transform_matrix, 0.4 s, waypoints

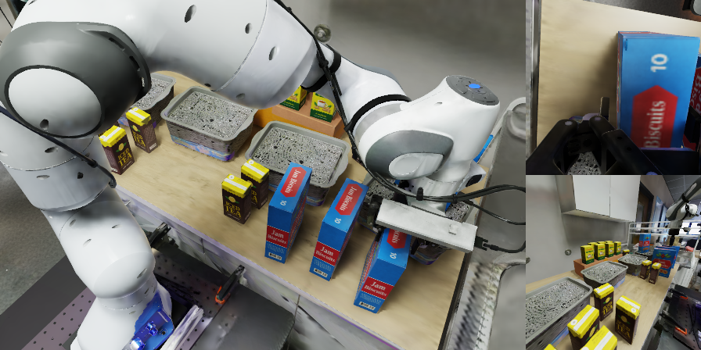R 316 -425 179, -3 -1 -100, -13 99 0, 64. Camera -161 -398 790, 59 34 -73, 52 -85 2
matrix: -0.991 -0.132 -0.026 0.316 -0.132 0.991 -0.007 -0.425 0.027 -0.004 -1.000 0.179; gripper: 0.064

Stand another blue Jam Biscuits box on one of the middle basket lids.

matrix: -0.990 -0.143 -0.002 0.317 -0.143 0.990 0.004 -0.421 0.002 0.004 -1.000 0.176; gripper: 0.006
